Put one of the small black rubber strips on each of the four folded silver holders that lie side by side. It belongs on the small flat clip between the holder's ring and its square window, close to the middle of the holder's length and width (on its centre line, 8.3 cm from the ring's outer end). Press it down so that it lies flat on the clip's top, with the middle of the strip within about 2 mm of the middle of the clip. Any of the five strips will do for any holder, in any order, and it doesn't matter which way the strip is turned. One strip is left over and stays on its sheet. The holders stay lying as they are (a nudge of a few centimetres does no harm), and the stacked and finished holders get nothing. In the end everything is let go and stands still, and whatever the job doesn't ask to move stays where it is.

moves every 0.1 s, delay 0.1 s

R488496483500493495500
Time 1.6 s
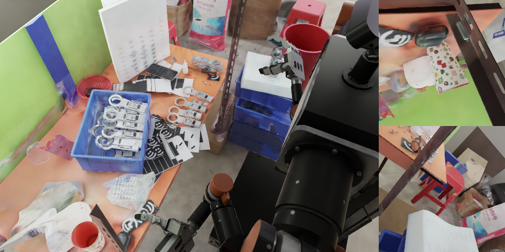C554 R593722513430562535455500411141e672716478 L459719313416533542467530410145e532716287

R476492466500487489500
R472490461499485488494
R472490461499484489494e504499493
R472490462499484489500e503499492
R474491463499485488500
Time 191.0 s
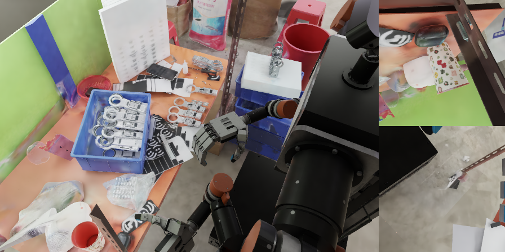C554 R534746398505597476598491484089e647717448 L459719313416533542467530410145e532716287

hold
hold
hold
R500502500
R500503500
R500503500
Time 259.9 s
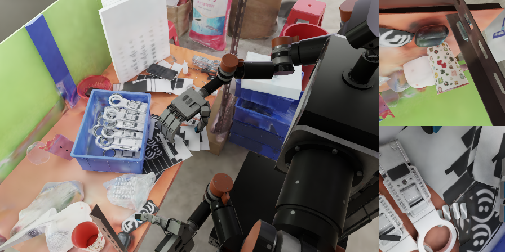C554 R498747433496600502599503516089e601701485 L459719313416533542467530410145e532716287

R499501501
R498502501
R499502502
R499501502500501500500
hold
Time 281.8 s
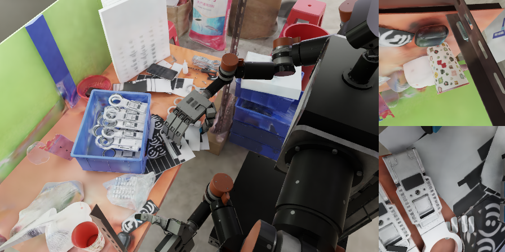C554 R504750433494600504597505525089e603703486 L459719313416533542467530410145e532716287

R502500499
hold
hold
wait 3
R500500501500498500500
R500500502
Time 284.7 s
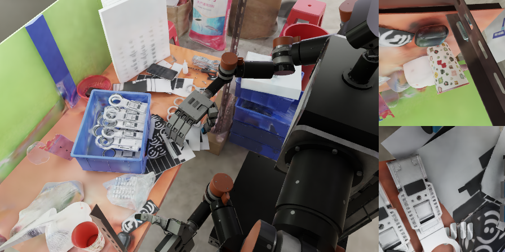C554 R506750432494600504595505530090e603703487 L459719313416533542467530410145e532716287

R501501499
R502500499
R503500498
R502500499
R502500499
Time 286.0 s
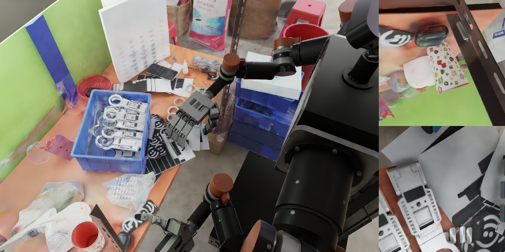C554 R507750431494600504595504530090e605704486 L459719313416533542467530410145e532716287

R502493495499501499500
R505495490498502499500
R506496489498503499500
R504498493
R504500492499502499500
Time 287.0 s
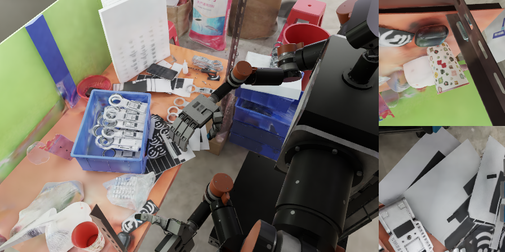C554 R512746421500600498598501520090e611710482 L459719313416533542467530410145e532716287

R506499488498504498500
R506499487498504498500
R506499487498503498500
R506498487497503498500
R504499491498503499500
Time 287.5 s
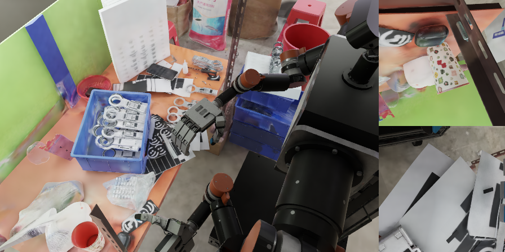C554 R515746415503600493599498514089e616713476 L459719313416533542467530410145e532716287

R504500491498503499500
R505499489498503499500
R505499488498503499500
R505499489498503499500
R504499490498503499500
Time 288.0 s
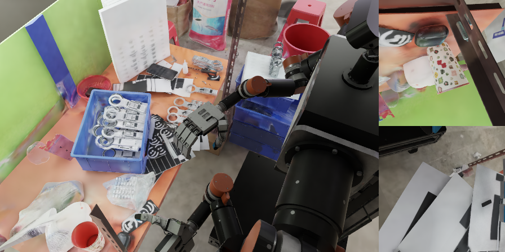C554 R517746410505599490600496508089e620714471 L459719313416533542467530410145e532716287

R503499492498502499500
R503499493498502499500e504502497
R503500493498502499500
R503501494499502499500
R503500494
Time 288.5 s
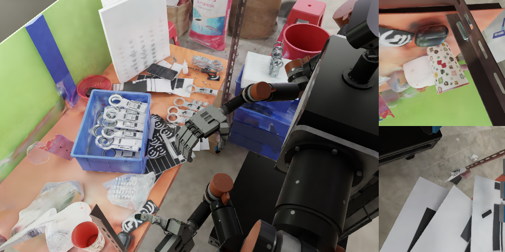C554 R518746406506599486600494504089e623715467 L459719313416533542467530410145e532716287

R502499494499502500500
R502499495
R502500495499501499500e502501501
R501500496e501501503
hold
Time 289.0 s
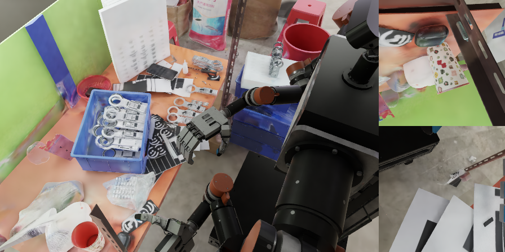C554 R519745403507599485600493502089e625716464 L459719313416533542467530410145e532716287

R501500498499501500500
R501500497
R501500497
R501500498499501500500
R501500498
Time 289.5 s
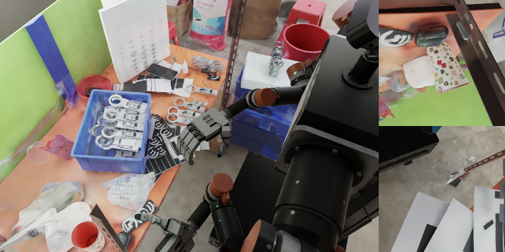C554 R520746402507598484600493500089e625716463 L459719313416533542467530410145e532716287

R501501498
R501500498500501499500
R501500498
R501500498e499501507
R500501498499501500500e499502509
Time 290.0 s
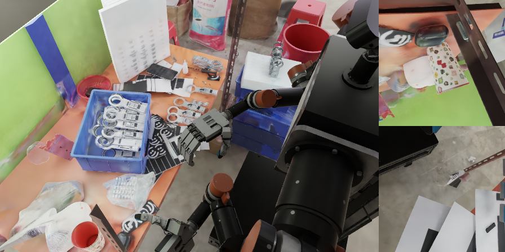C554 R520746401508598483600492499089e626716461 L459719313416533542467530410145e532716287

R500503499
R501502499
R501502499
hold
hold
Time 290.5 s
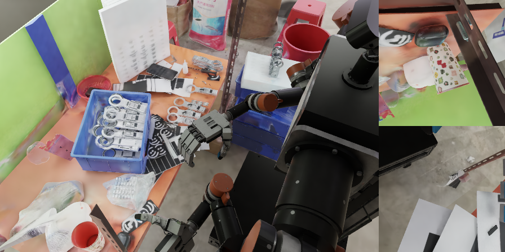C554 R521747401507598482600492498089e626717463 L459719313416533542467530410145e532716287

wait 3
R500501501
R501501502
hold
R500501501
R500502502
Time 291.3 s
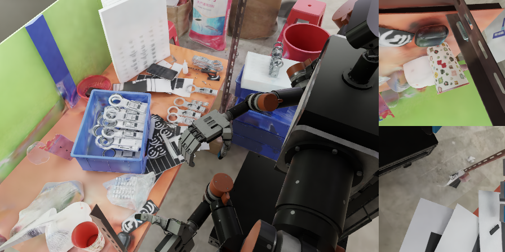C554 R521747401507598482600492498089e626717464 L459719313416533542467530410145e532716287

R500502502
hold
R499500501
R498500502
R498500502
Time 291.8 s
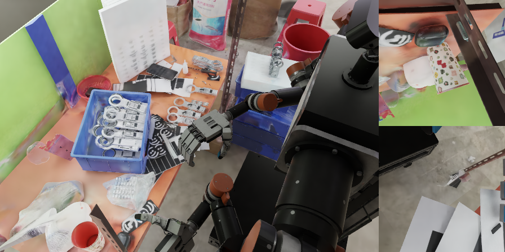C554 R521747402507598482600492498089e626717465 L459719313416533542467530410145e532716287

R499500502
R499500502
R499500502
R499500502
hold
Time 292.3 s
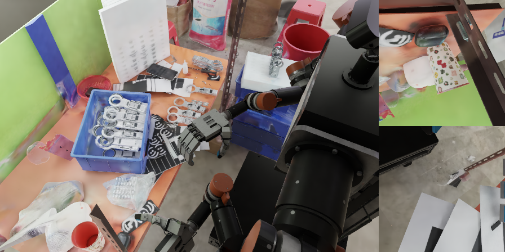C554 R520747403507598482600492498089e626717466 L459719313416533542467530410145e532716287

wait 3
R500500499
R501500498
R502500498
R502500497
R501500497
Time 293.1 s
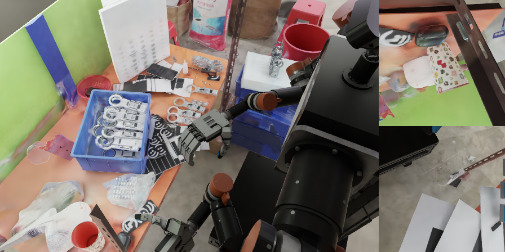C554 R521748402507598482600492498089e626717465 L459719313416533542467530410145e532716287

R501500498
R501501499
R500501500
hold
R499501501
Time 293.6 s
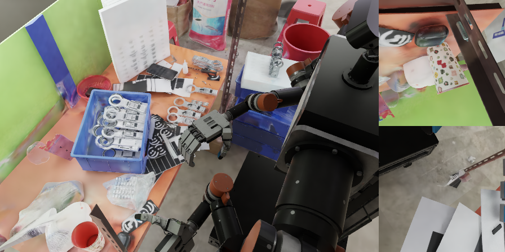C554 R521748402507598482600492498089e626717465 L459719313416533542467530410145e532716287

R499500502
R499500502
R499500502
R498500502
R498500502
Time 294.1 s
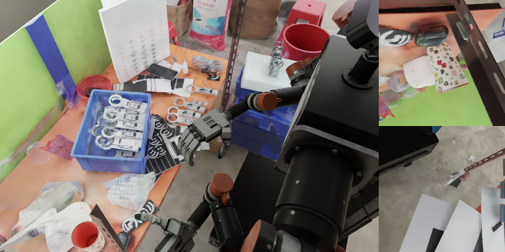C554 R520748403507598482600492498089e626717466 L459719313416533542467530410145e532716287

hold
hold
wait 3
R501500499
R501500498
R501500497
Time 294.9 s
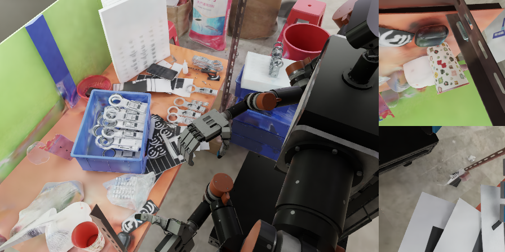C554 R520748402507598482600492499089e626717466 L459719313416533542467530410145e532716287

R501500497
R501500498
hold
R500501499
R500502499
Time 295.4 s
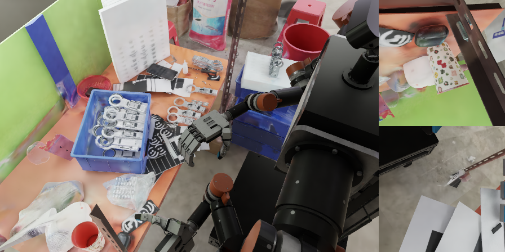C554 R520748402507598482600492498089e626717465 L459719313416533542467530410145e532716287

R500501500
R499500501
R499500502
R499500502
R499500502
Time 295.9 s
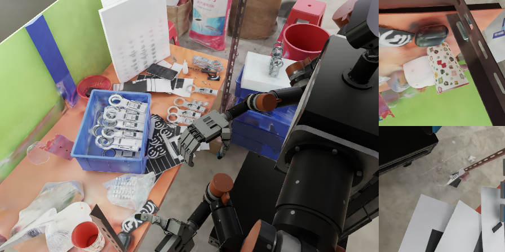C554 R520748402507598482600492498089e626717466 L459719313416533542467530410145e532716287

hold
R499500502
hold
hold
hold
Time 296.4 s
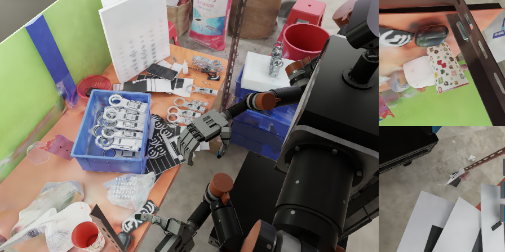C554 R520748403507598482600492498089e625717466 L459719313416533542467530410145e532716287

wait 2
R499500501
R499500502
hold
R499500501
R498500502
R499500502
